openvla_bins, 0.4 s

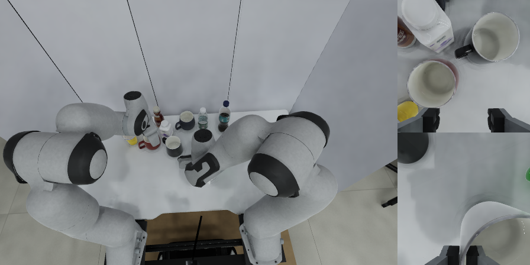R 7 167 1071, -3 55 83, 99 -9 10, 6. L -248 22 1107, 6 60 80, 58 63 -52, 47. Camera 1105, -2 -53 -85

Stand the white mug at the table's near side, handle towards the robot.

133 136 134 128 126 126 0 127 128 127 129 127 128 157
